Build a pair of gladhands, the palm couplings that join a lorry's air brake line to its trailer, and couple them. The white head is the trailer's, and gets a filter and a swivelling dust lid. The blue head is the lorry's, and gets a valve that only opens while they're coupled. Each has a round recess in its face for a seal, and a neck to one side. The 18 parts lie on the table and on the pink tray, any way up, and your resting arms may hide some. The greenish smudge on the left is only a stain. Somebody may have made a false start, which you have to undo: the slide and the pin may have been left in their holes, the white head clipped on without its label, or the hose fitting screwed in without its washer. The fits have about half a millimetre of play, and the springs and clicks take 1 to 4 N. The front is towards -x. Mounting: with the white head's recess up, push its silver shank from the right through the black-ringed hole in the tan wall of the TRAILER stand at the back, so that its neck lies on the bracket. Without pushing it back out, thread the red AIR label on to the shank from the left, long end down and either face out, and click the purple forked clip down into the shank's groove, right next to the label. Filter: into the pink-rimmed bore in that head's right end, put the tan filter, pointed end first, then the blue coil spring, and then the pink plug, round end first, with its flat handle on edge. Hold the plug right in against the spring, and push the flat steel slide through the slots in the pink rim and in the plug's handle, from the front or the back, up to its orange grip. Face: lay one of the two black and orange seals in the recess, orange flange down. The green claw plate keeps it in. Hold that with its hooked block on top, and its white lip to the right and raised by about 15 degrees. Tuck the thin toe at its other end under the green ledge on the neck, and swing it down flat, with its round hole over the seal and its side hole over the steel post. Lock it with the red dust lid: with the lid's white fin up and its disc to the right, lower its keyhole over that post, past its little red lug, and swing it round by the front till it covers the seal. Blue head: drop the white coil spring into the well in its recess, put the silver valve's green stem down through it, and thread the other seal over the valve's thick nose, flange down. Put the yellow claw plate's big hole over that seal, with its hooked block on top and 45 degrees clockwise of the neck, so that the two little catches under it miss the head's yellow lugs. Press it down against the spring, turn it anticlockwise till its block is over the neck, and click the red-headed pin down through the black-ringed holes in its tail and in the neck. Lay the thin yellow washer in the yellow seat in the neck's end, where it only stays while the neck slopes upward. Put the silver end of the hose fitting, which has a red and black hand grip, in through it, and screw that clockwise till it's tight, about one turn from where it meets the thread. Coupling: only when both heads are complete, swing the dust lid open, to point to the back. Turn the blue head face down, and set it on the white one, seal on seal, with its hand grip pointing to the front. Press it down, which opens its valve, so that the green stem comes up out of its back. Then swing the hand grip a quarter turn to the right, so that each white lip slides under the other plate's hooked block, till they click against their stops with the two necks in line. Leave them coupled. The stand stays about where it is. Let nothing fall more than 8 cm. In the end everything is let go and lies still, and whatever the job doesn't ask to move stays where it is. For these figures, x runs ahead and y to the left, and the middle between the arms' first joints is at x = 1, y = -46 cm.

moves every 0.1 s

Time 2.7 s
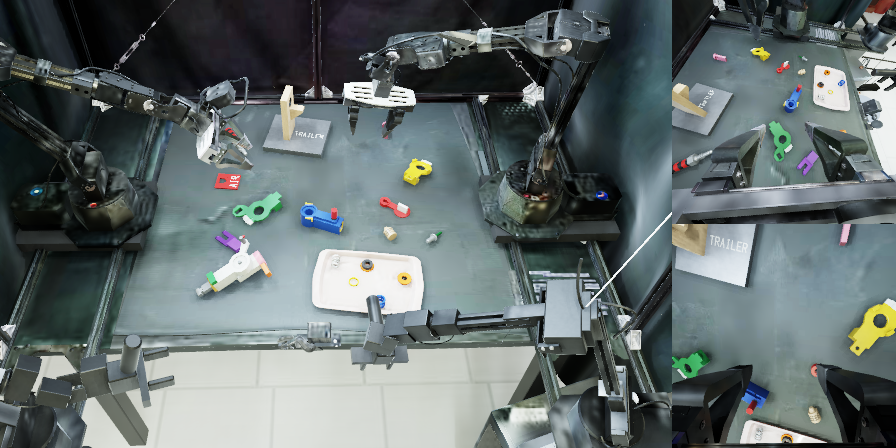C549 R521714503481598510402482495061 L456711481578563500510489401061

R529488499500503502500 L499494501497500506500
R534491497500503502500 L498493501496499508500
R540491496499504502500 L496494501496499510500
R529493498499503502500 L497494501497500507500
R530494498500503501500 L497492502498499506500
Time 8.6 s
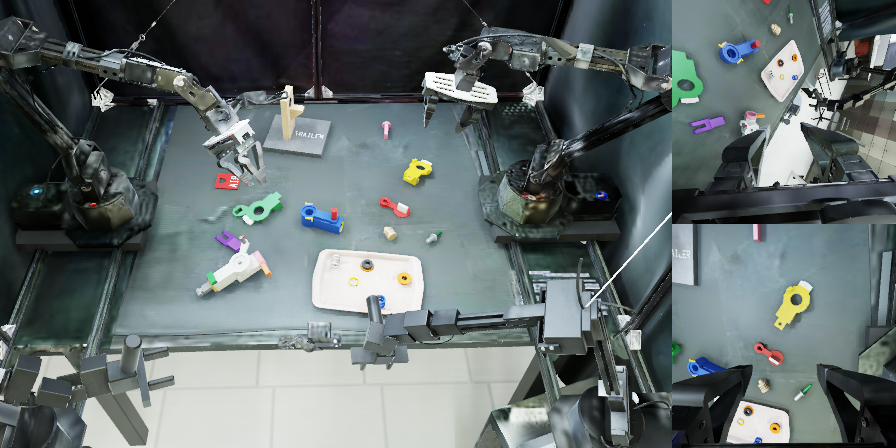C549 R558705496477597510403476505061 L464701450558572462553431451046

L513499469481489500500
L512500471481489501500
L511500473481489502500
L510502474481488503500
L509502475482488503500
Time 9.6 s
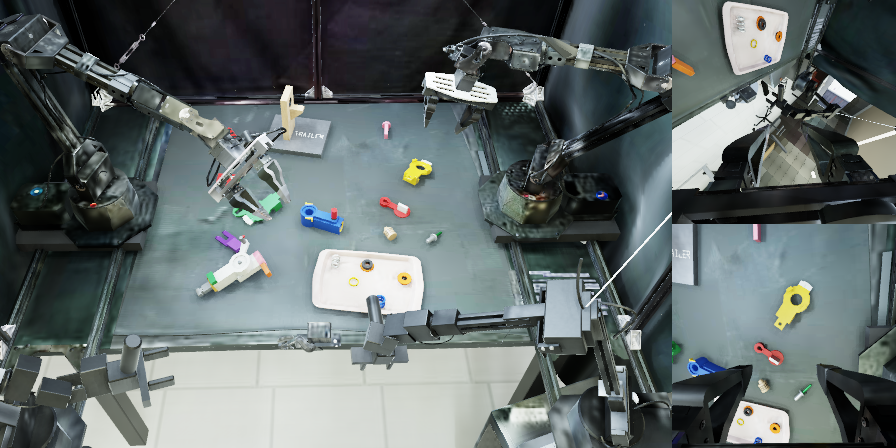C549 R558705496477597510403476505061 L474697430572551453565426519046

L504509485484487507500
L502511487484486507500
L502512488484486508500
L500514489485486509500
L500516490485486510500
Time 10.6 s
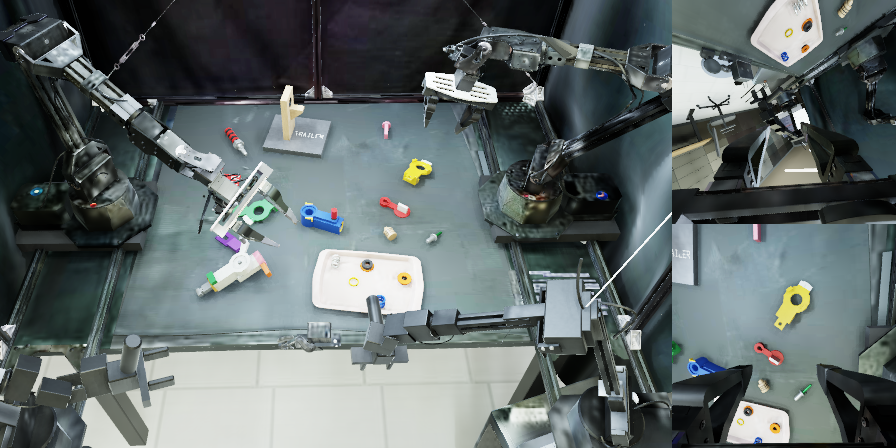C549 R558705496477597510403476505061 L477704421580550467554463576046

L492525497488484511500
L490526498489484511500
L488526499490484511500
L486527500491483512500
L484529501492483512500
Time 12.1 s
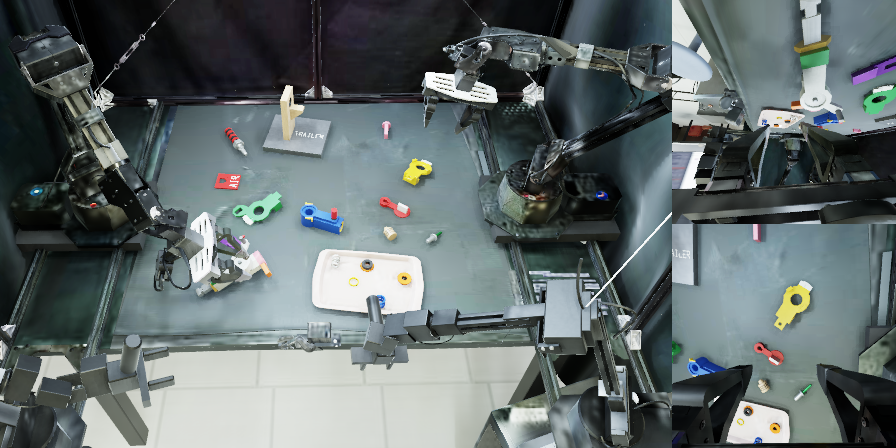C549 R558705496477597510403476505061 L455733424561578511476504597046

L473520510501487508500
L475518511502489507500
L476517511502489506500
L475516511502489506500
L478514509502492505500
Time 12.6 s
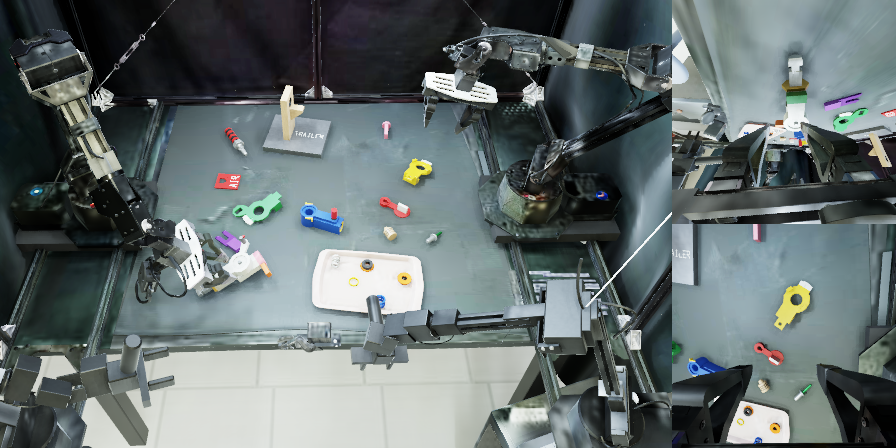C549 R558705496477597510403476505061 L446738427552583522459501591046

L485514509502494504500
L490515509502496503500
L492515510502497503500
L493513509502498503500
L494512508501498503500
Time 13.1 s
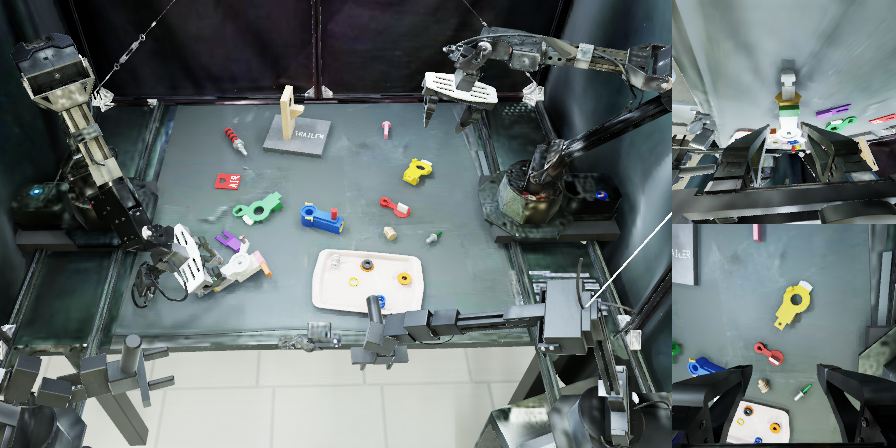C549 R558705496477597510403476505061 L444742428548584526454499589046

L494513509502497503500
L494512510501497502500
L495509509
L496507508
L497505507
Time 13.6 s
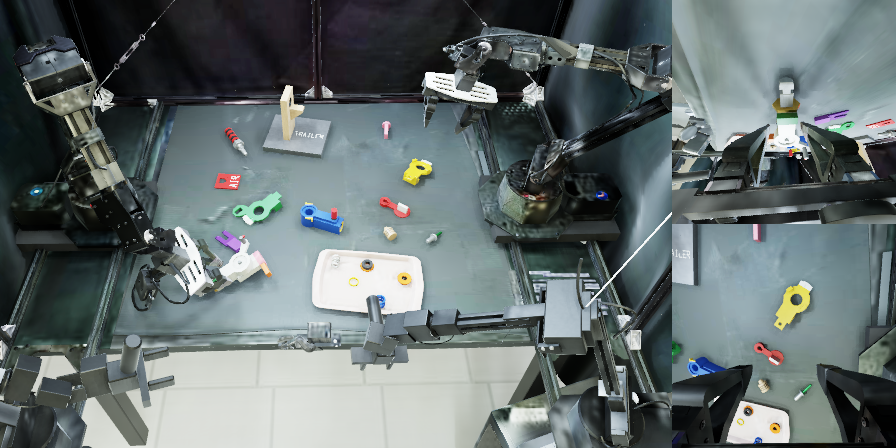C549 R558705496477597510403476505061 L443745429547584527452499588046

L497505507
L497504507
L496504508
L496504507
L496504507
L496504507
L496504507
L497503507
L498502506
L498502504
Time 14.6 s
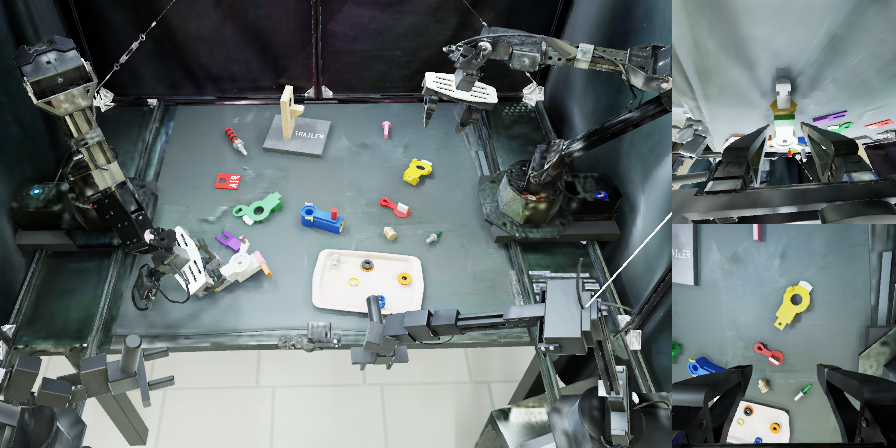C549 R558705496477597510403476505061 L443745430546584528452498588046

L498502505
L497502504
L497502504
L498502504
L498502504
L498502504
L498502504
L498502504
L498501503
L499500502
hold
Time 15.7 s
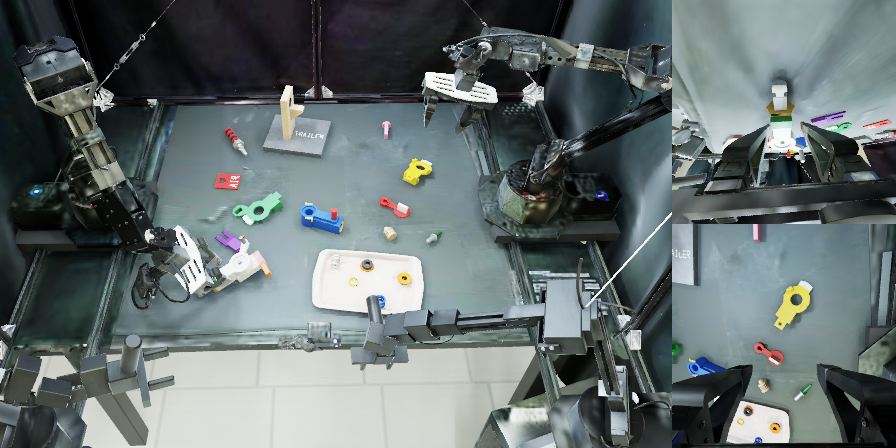C549 R558705496477597510403476505061 L442746431546584528452497587046

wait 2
L502503501
L505508500
L505507500
L505507500
L506507499
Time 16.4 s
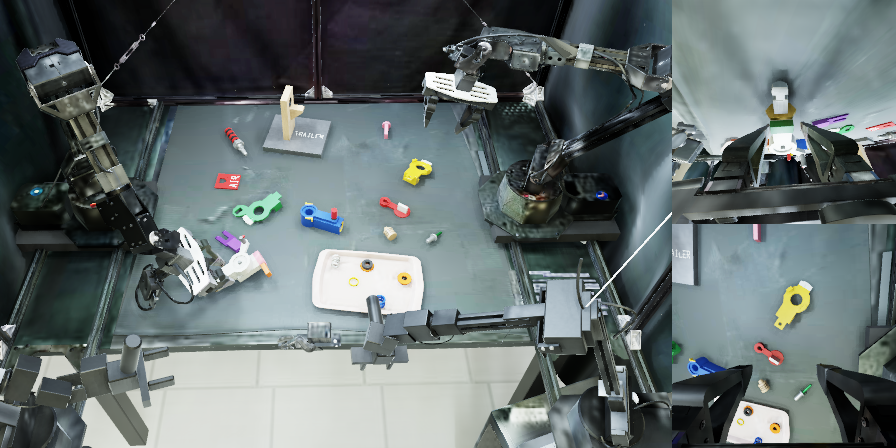C549 R558705496477597510403476505061 L444748431546584528451497587046

L506507499
L506507499499500499500
L507506498
L507506497
L505505498
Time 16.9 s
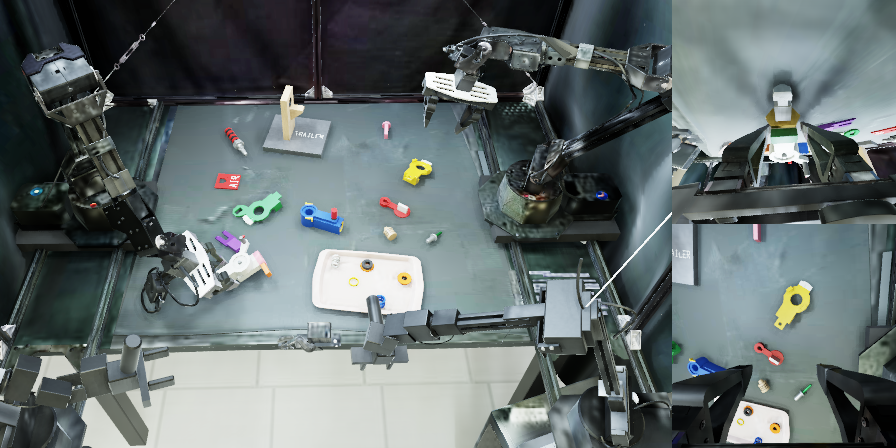C549 R558705496477597510403476505061 L446751432546584528451497587046

L504502498
L503500497
L503500497
L503500497
L502500497
L502499497
L502499497
L502499497
L503499496
L502499497
L502500497
L502500497
L502499497
L502499497
L502499497
L502499497
L502499497
L502499497500500499460
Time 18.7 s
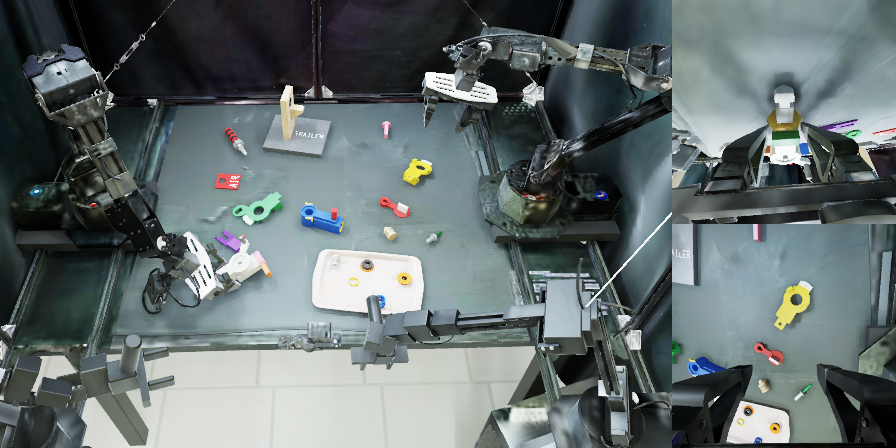C549 R558705496477597510403476505061 L446752432546584528451498587039

L502499497500500499460
L502500497500500499468
L501500497500500499475
L501500497500500500475
L501500497500500500475
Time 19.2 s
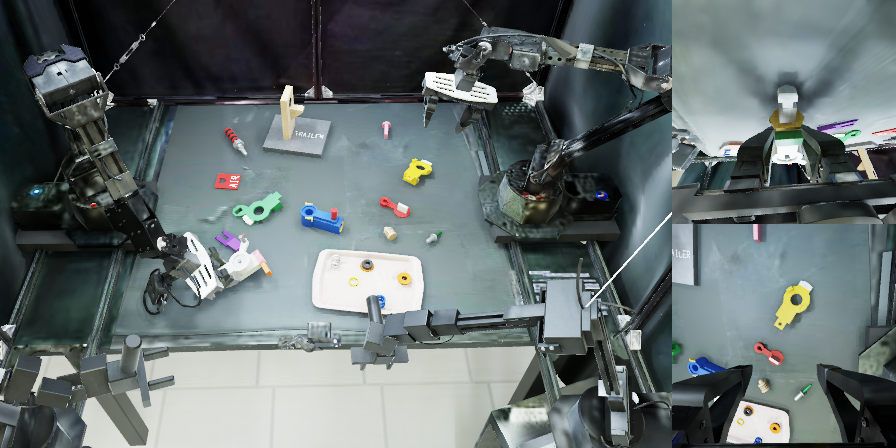C549 R558705496477597510403476505061 L446752432546584528450498587025

L501500497
L501500497
L501500497
L501499497
L500500497
L500500498
L500500497
L500500497
L500500497
L500500497
L500500497
L501499499
L501499498
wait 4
L501492501
L502485502
L511473518497497496490
L521463534494493493490
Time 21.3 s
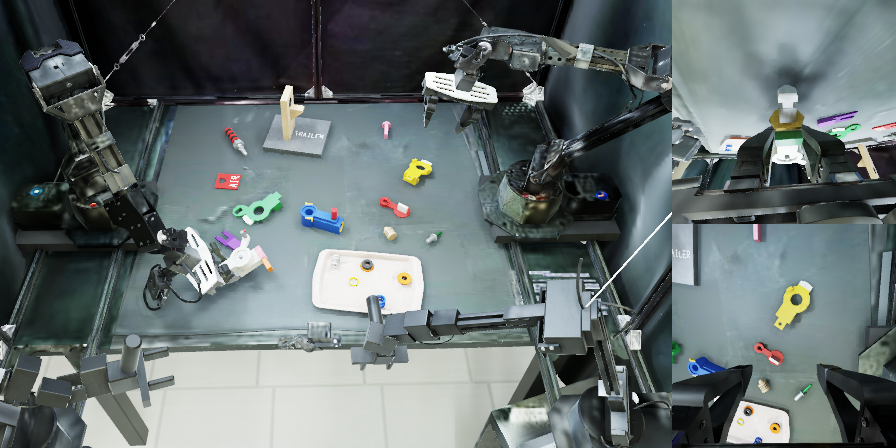C549 R558705496477597510403476505061 L449746433547584527450500587025

L524469544494491493490
L522478545495492493490
L519484539496494493490
L512490527497496495490
L511489528497496495490
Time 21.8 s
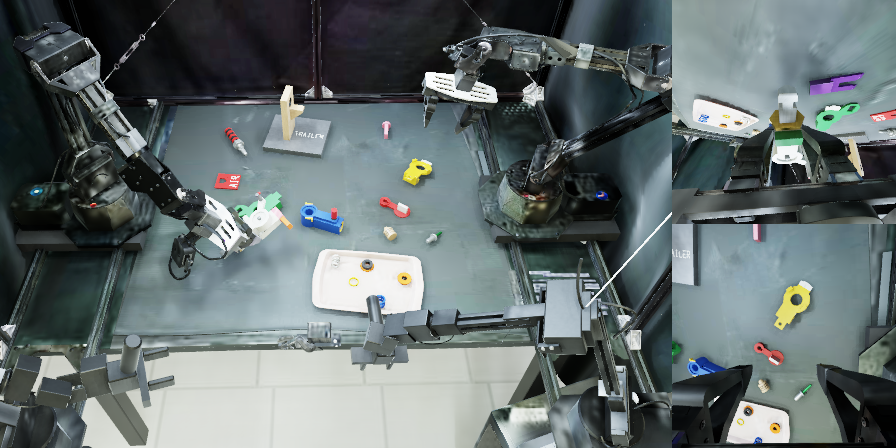C549 R558705496477597510403476505061 L458738448552581526442511581025

L513487531497496494490
L516485538496495492490
L511489530498496494490
L509489529498496494490
L510486531497497493490
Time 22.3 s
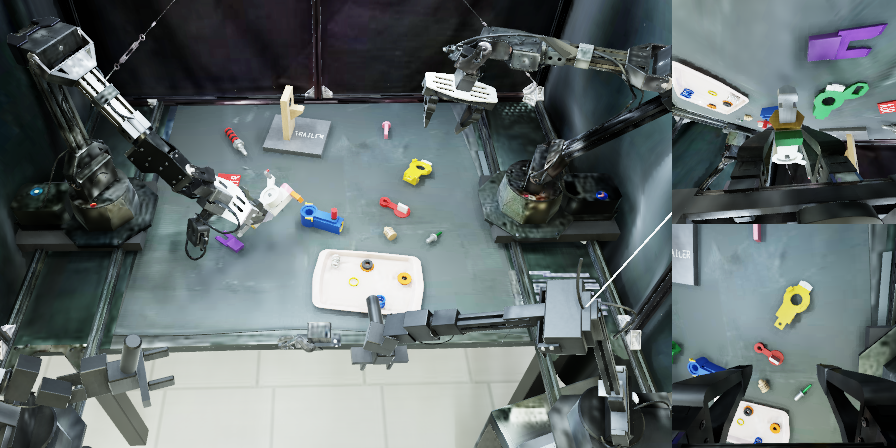C549 R558705496477597510403476505061 L464733460558577525440520577025

L512483538497496491490
L508488530498496494490
L506488529499497494490
L507485530499499493490
L508482537499498492490
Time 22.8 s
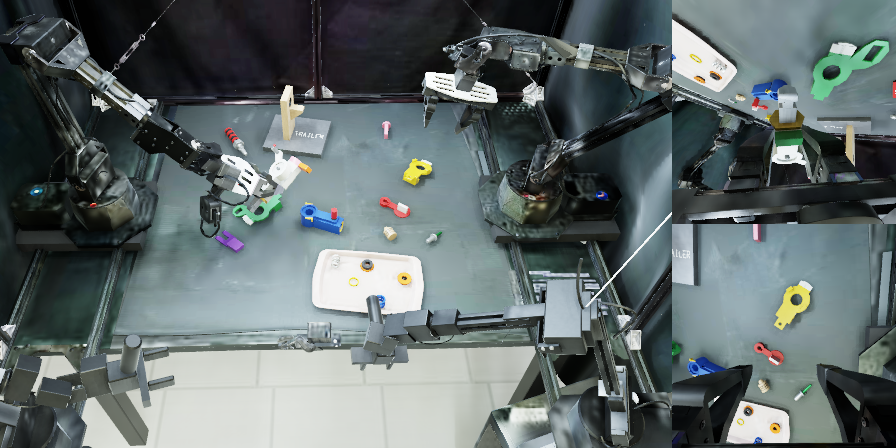C549 R558705496477597510403476505061 L469727472564572525439528574025

L505487529499497494490
L504487528499499494490
L504484530500500493490
L505480537500499491490
L502485529500498494490
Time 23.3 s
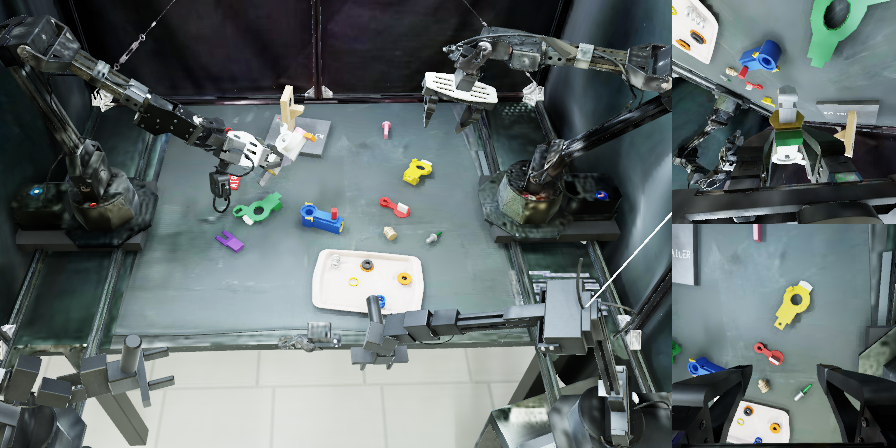C549 R558705496477597510403476505061 L473720486571565526441535573025

L502481535501501493490
L504473544503503491490
L504465557505505491490
L505461560507507492490
L507464550508511496490
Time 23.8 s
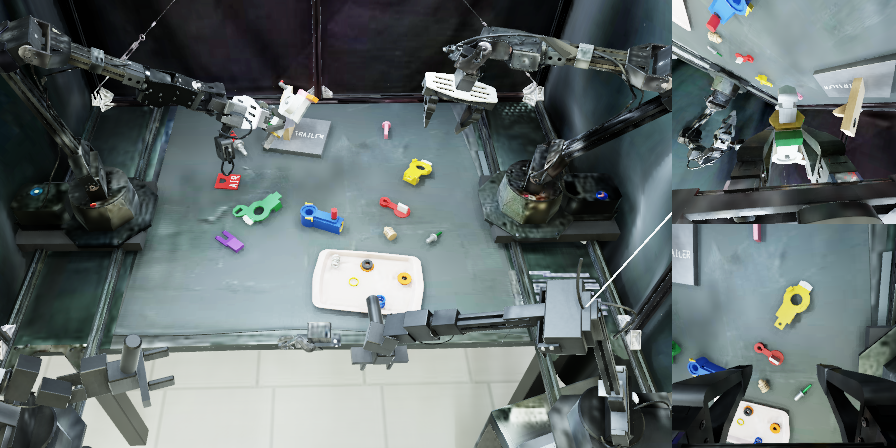C549 R558705496477597510403476505061 L475709508580555524451537579025

L507470542508513500490
L507478533507512503490
L508486531507514506490
L509490532507516509490
L509496532507516512490
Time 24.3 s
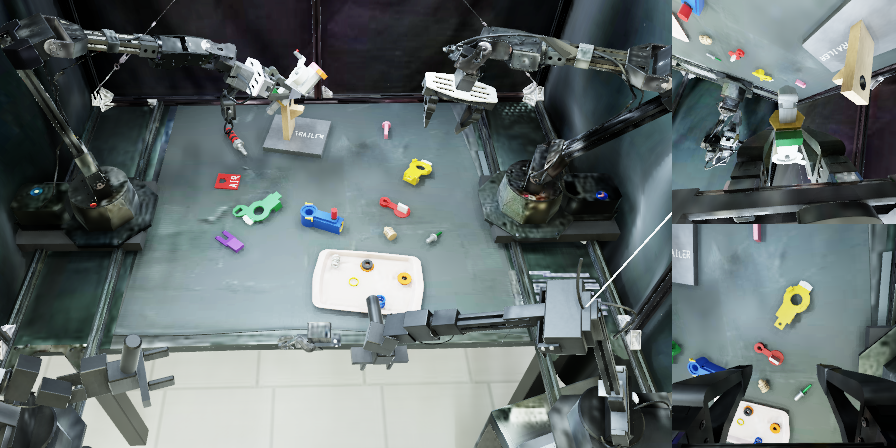C549 R558705496477597510403476505061 L479702522579560511469525592025

L509500531507516513490
L511504528506515514490
L511507526505515515490
L511510525505514516490
L511512525505513517490
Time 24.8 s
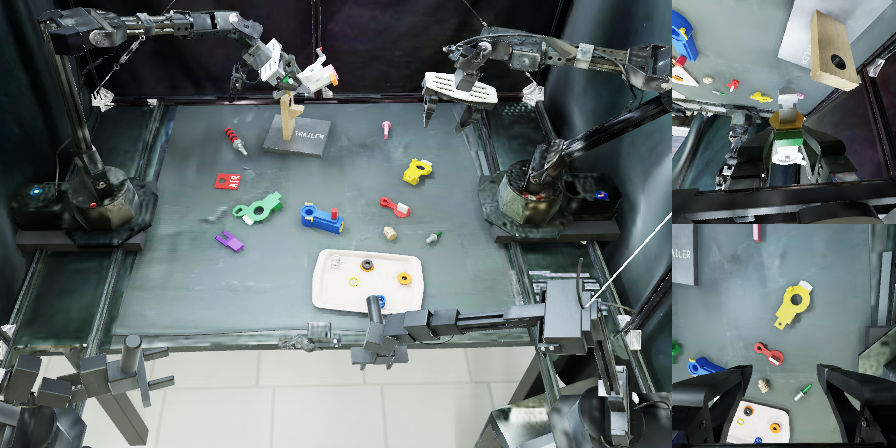C549 R558705496477597510403476505061 L484707532564577498490511599025

L512515524505512517490
L514517522505511517490
L516519519506511517490
L518521516506512517490
L522520508506511515490
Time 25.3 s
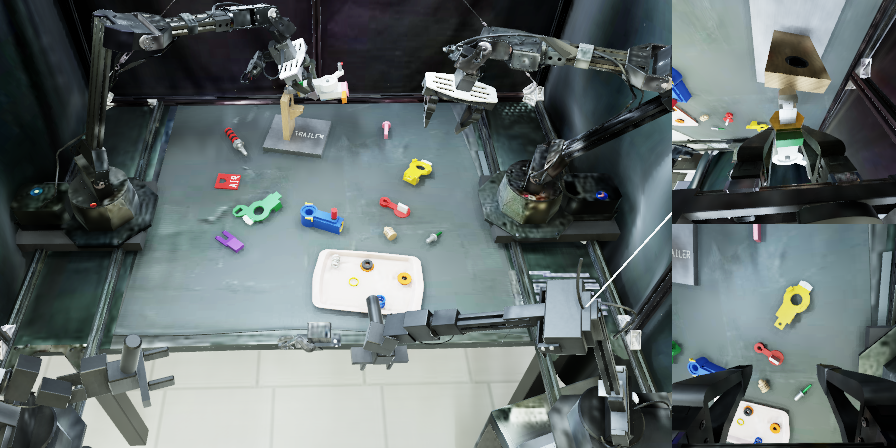C549 R558705496477597510403476505061 L489718541542591495505503600025

L523517502506509512490
L521513498505508510490
L515505498504506506490
L507503498503505504490
L502502500504504503490
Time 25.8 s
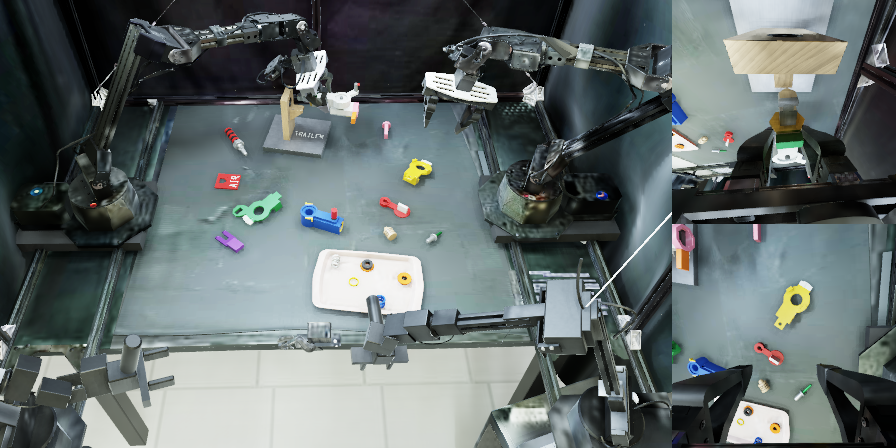C549 R558705496477597510403476505061 L495728541525597496518500598025

L501500500503503502490
L503496499502502500490
L503495499
L503495499
L503496499
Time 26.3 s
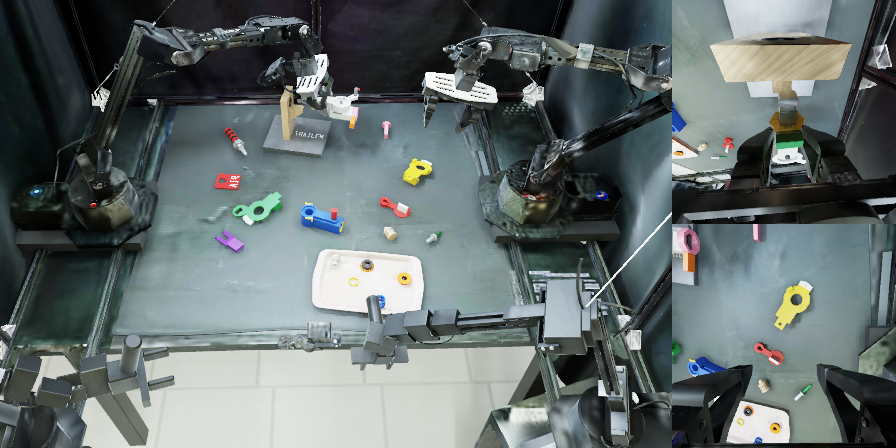C549 R558705496477597510403476505061 L495730541523597496519499598025

L503496499
L501498498
L501499498
L501499498
L501500497
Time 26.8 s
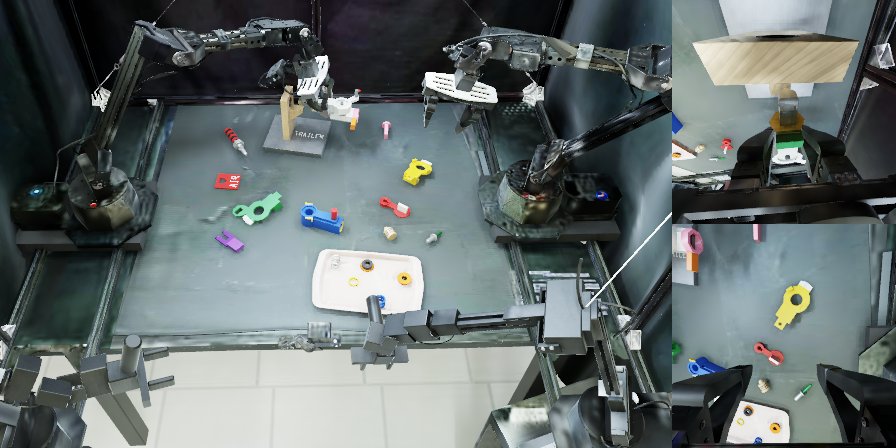C549 R558705496477597510403476505061 L496732541524597497519498598025

L500499497
L500499497
L501496497
L501495498
L500495497
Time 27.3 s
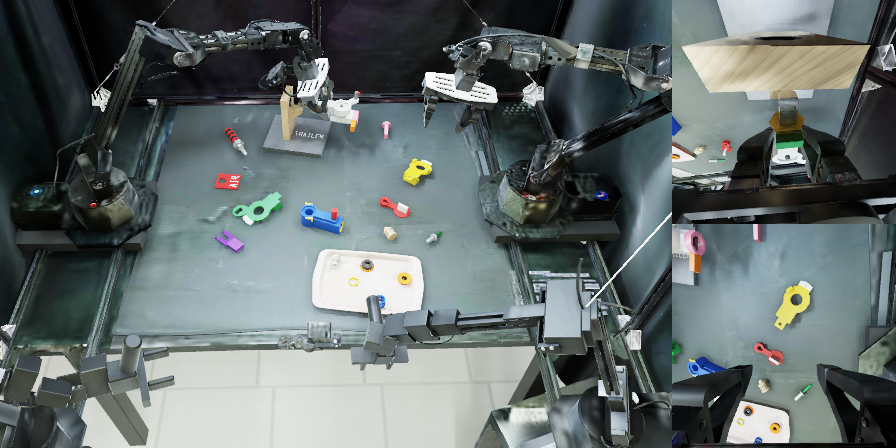C549 R558705496477597510403476505061 L496733541524597497519499598025

L500494497
L500494497
L501494498
L501494497
L500494498
L500494497
L501493498
L500493498
L501493498
L501493499
L501493498
L501493498
L501493498
L501493498
L501493498
L501493498
L500494499
L501493499
L501493499
L500494499
L500494499
L501493500
L500493500
L500494499
L498492499
L496491499501500497490
L494489499501500496490
L493487501501500495490
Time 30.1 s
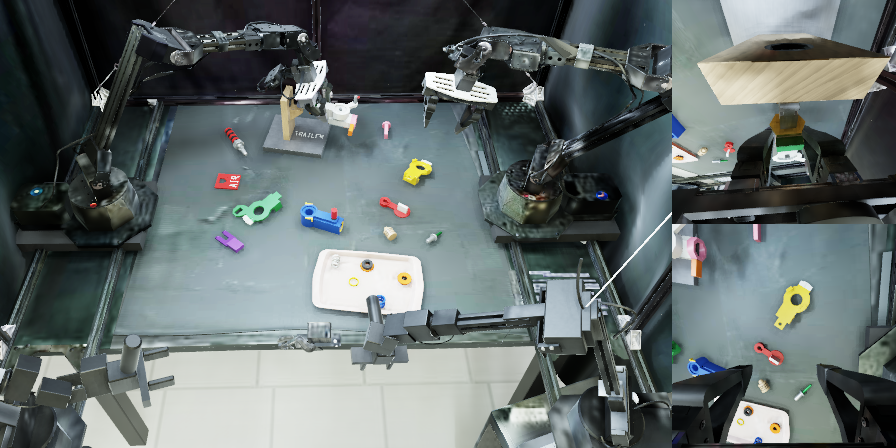C549 R558705496477597510403476505061 L494734540525597496521499598025

L493487501501500495490
L491486503501500494490
L494487504501499495490
L496488504501499497490
L498489504
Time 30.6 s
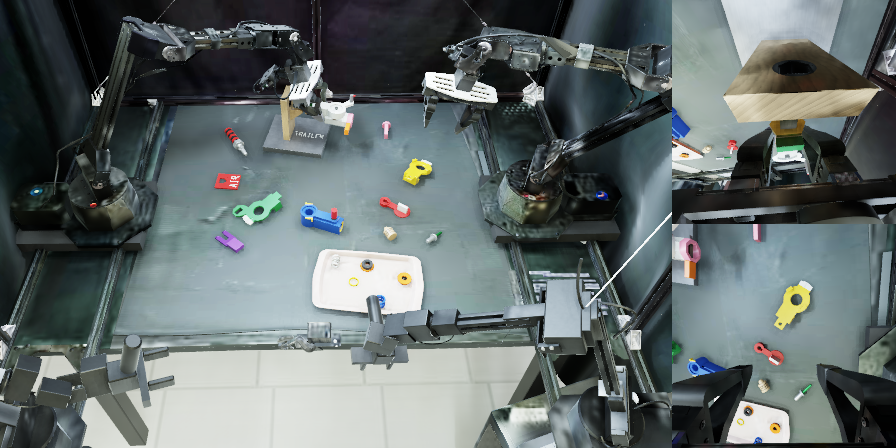C549 R558705496477597510403476505061 L492733539528596495521498598025

L499489503
L500488503
L500488503
L499489503
L499488504
L499488504
L500488504
L499488504
L500488503
L499488504
L500488504501499498490
L499488504
L500489503
L500488504502499497490
L500489504502499498490
L500488504501499498490
L499488503
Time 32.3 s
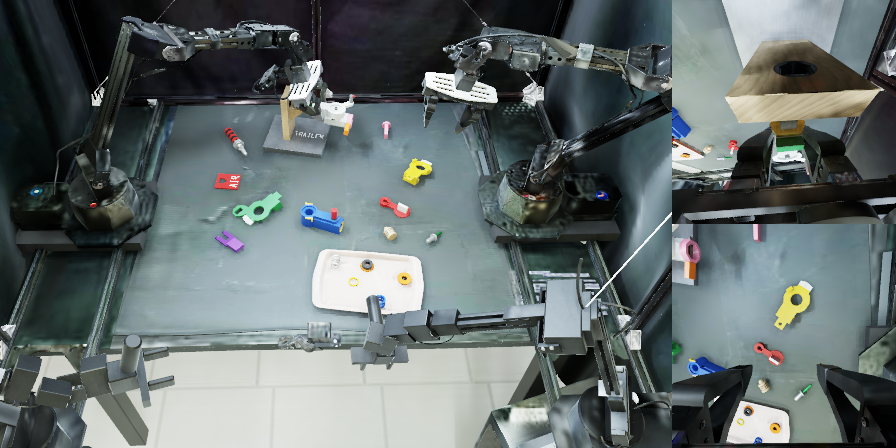C549 R558705496477597510403476505061 L492733539528596495522499598025

L500488503
L500488505502499497490
L500488504502499497490
L500488504
L499488504
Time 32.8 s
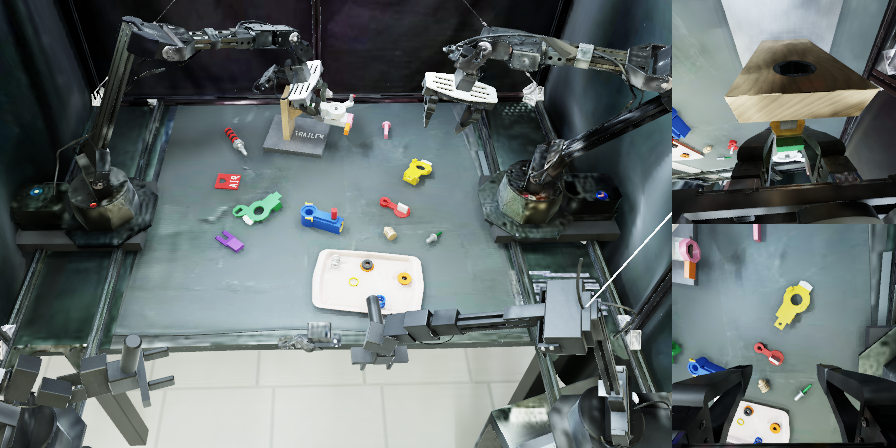C549 R558705496477597510403476505061 L492733539528596496522498598025

L499488503
L499488504
L499489503
L499488504
L499488504
L499489503
L499489503
L499489503
L499489503
L499488504
L499488503
L499489503
L499488504
L500486505501499498490
L502484506501499497490
L502484506501498497490
L502485507502498497490
L502486506502499497490
L502486506502499497490
L502486506502499497490
L501486507502498497490
L502486506502499497490
L501486506502499497490
L501486506502499497490
L501486506502499497490
L501486505502499497490
L501486505502499497490
L501486505502499498490
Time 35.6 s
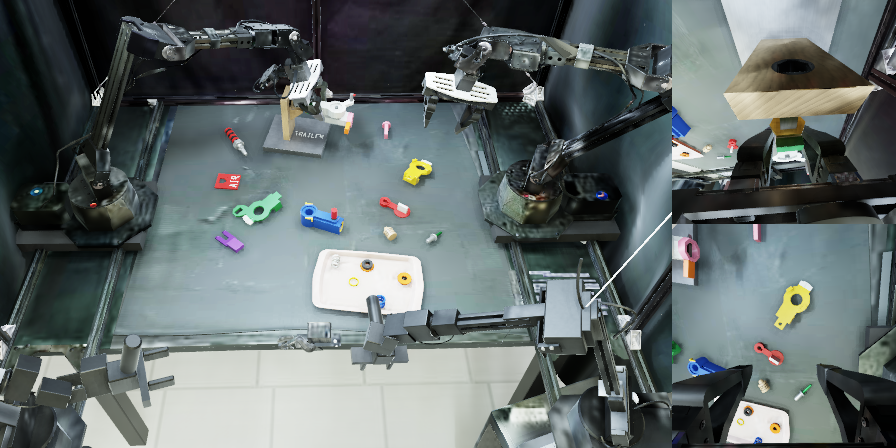C549 R558705496477597510403476505061 L492732539529596495521498598025

L501486505502499498490
L501486506501498497490
L502486505501499497490
L502486505502499497490
L501486506502499497490
L501486506502499497490
L501486506502499497490
L501486506502499497490
L501486506502499497490
L501487505502499498490
L501487505502499498490
L500489505
L501488505
L501488505
L501489505
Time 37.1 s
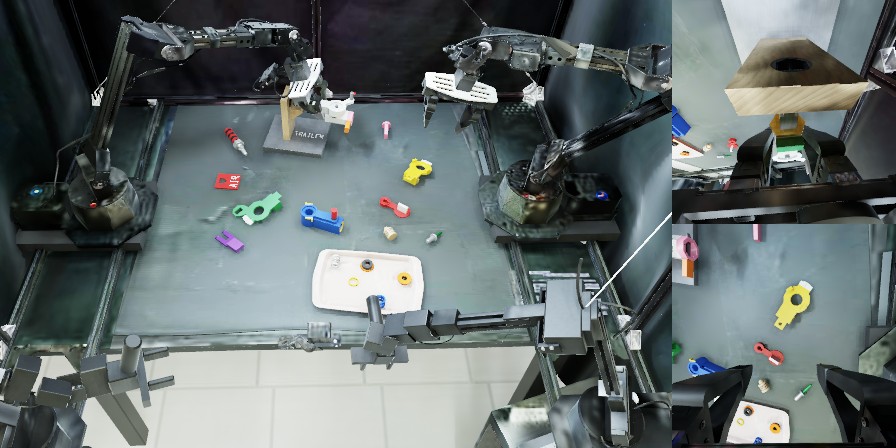C549 R558705496477597510403476505061 L493732540529596496521498598025

L501489504
L501489505
L501489505
L501489505
L500490505
L500490505
L500492503
L501494502
L501494502
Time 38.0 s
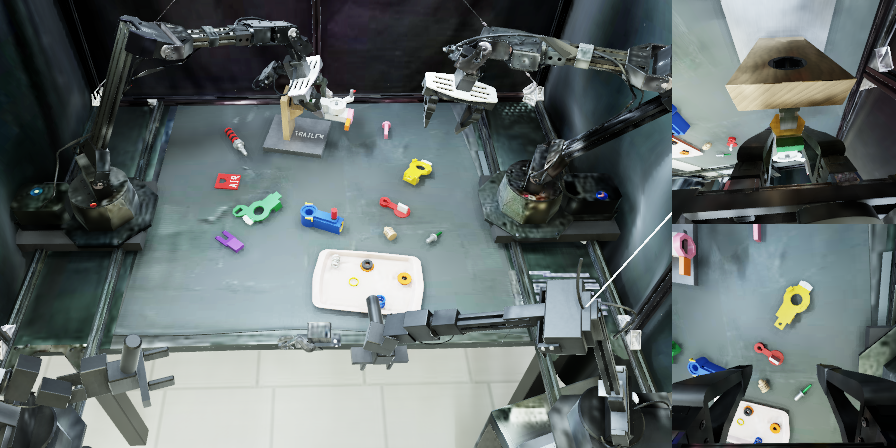C549 R558705496477597510403476505061 L493730540530595496521497598025

L501495502
L501495502
L500496502
L500496502
L500496502
L501498501
L502501500
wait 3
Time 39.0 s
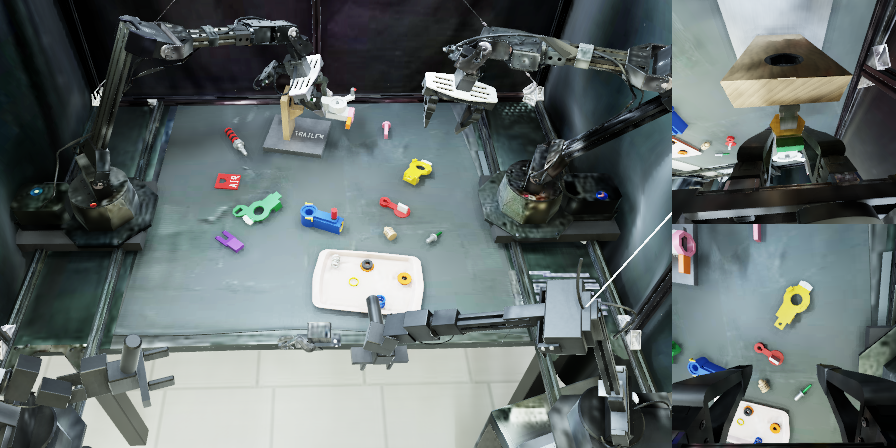C549 R558705496477597510403476505061 L493730541531595497521496598025

L500501498
L500501499
L500501498
L500501498
L500501499
L500501498
L500501499
L500501499
L499501499
L500501498
L500501499
L500501499
L499501499
L500501498
L500501499
L500501499
L500501499
L500501499
L500501499
L497503498500500499490
L495504499500499498490
L496502499
L497500500
L498499501
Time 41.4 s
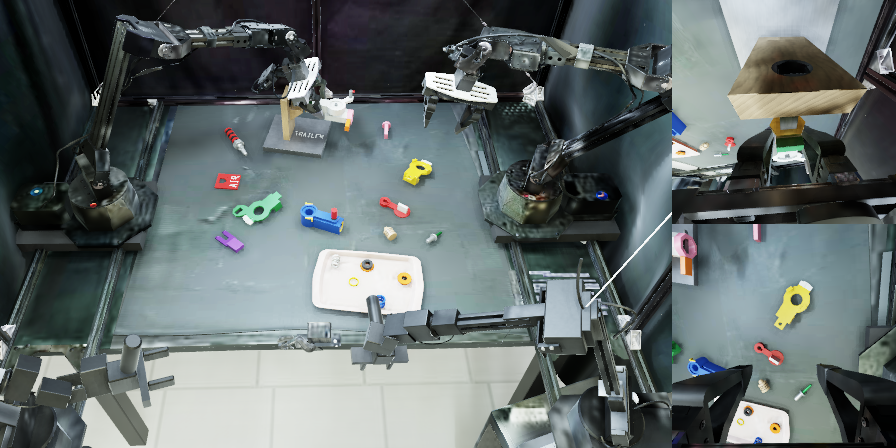C549 R558705496477597510403476505061 L492731540532595498519496598025

L498498501
L498499501
L498499501
L498499501
L498499501
L498499501
L498499501
L498499501
L498498500
L499499501
hold
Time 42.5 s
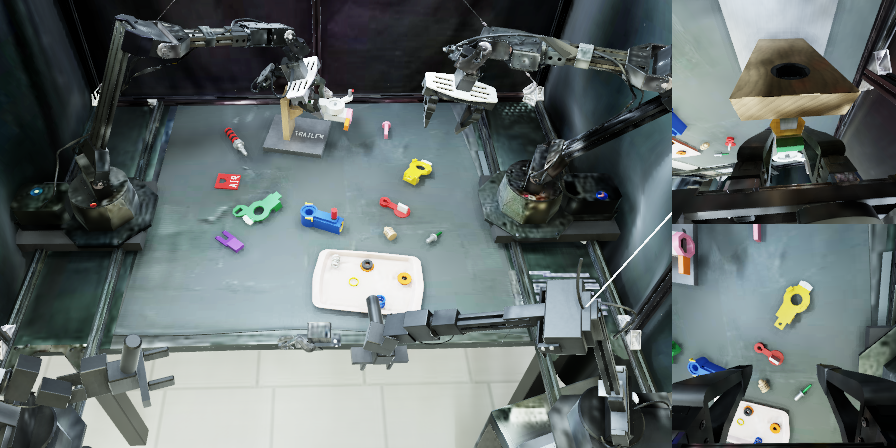C549 R558705496477597510403476505061 L492731540533595498519496598025

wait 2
L499500500
L497500501
L496500501
L495501501499500499490
L496500500
L496500500
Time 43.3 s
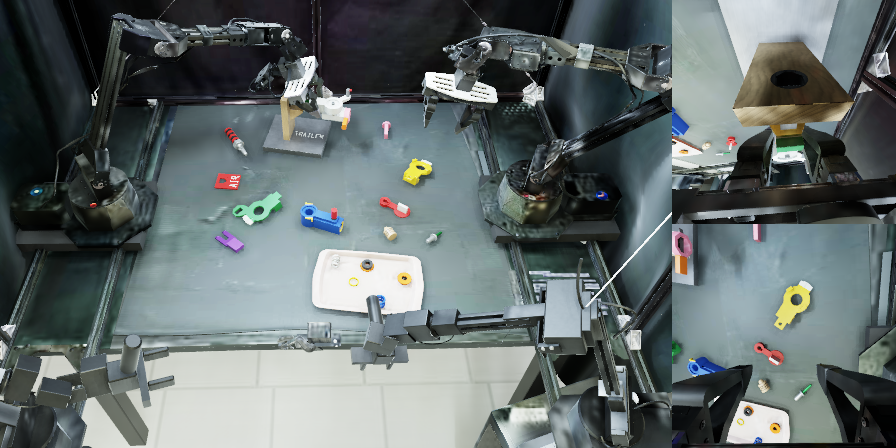C549 R558705496477597510403476505061 L491731541534594497520496598025

L496500501
L495500501
L496500502
L496500502
L496500502
L496500502
L496500502
L496500502
L496500502
L496500502
L496500502
L496500503
L496500502
L497500502
L497500502
L497500502
L497500502
L497500502
L497500502
L497500502500500500490
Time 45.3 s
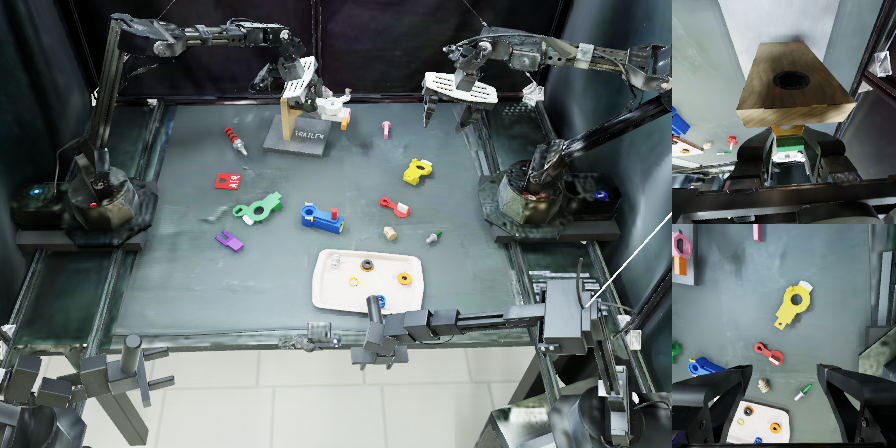C549 R558705496477597510403476505061 L491731540535594497520496598025

L497501503
L497501503
L497502504
L495502504
L494502504
L494501504
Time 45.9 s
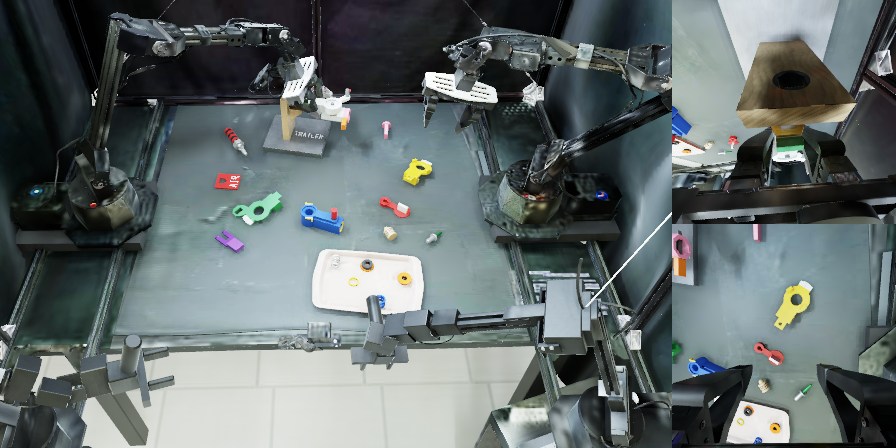C549 R558705496477597510403476505061 L490731540535594497521496598025

L493502504
L493502504
L494502504
L495502504
L495502505
L495502504
L495502504
L496502505
L496502505
L496502504
L496502505
L496502504
L496502504
L496502505
L496502505
L496502505
L496502505
L496502505
L497502504500499500490
L499502504
L500502503
L502502503501499499490
L503502502
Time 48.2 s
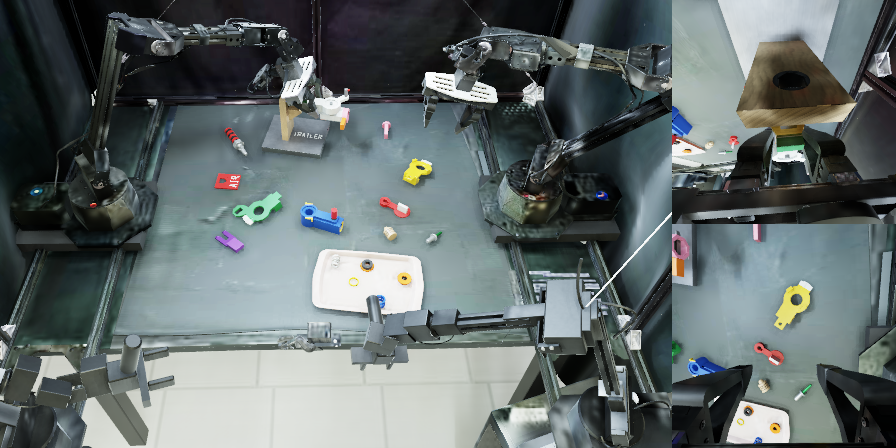C549 R558705496477597510403476505061 L490731540535593497521495598025

L505501502
L505501499
L505501499
L505501499
L505501499
L505501499
L505501499
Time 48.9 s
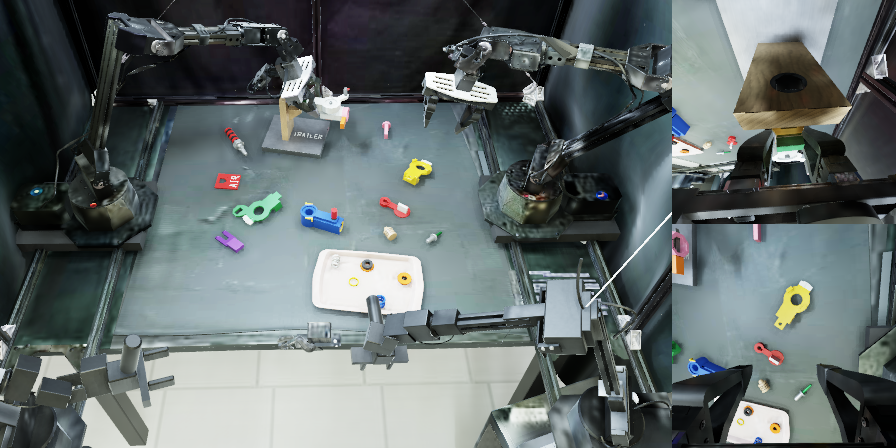C549 R558705496477597510403476505061 L490731541536593498520495598025

L504501499
L503501499
L503502499
L503501499
L503501499
L503501499
L503501499
L503501499
L503502499
L503501499
L501502500
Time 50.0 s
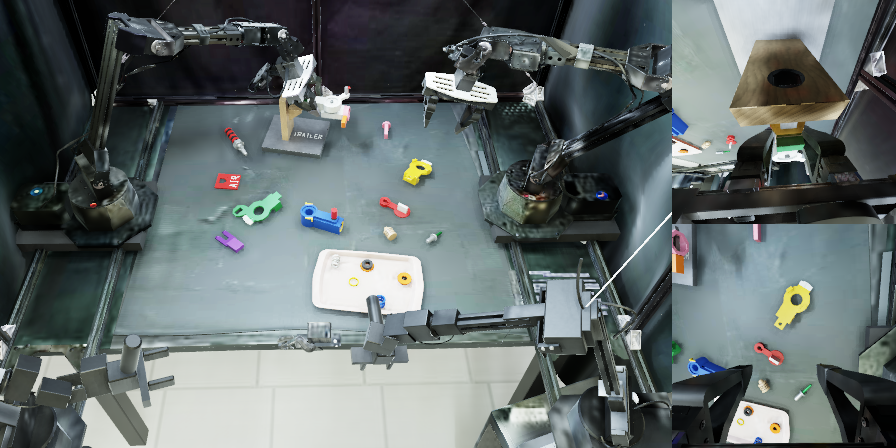C549 R558705496477597510403476505061 L490730541536593498520494598025

L501503499
L501503499
L501503499
L501503499
L501503499
L500503499
L500503499
L500503499
L500503499
L500503499
L500503499
L500503498
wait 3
L501501498
L501502497
L502501498
